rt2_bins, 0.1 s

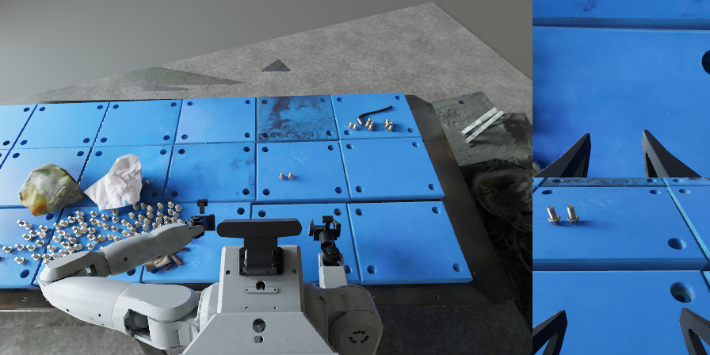R 442 -254 159, 92 0 -40, 0 -100 0, 89. L 453 273 152, 53 0 -85, 2 -100 1, 39. Camera -90 -26 1371, 54 2 -84, 0 -100 -2

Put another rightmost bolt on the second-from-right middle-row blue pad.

0 128 128 128 128 128 128 3 123 138 127 129 128 132 143
